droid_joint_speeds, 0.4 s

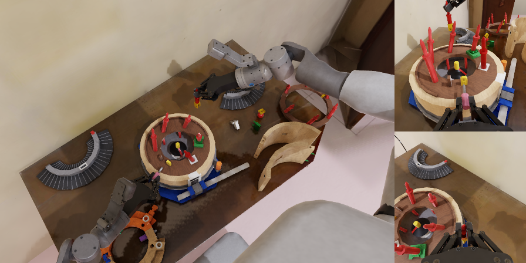R joints 36 67 -52 -81 58 14 36, 526 -287 207, 57 63 -53, 70 -71 -7, 8. L joints -28 38 61 -83 -38 -6 -30, 421 -39 123, 28 -92 -26, -96 -29 0, 11. Camera 130 48 901, 37 -31 -88, -65 -76 0

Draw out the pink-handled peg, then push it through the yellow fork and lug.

[0.21, -0.29, 0.22, -0.37, -0.09, 0.83, 0.01, 1.00, 0.00, -0.01, 0.00, 0.01, 0.00, -0.01, 0.00, 1.00]
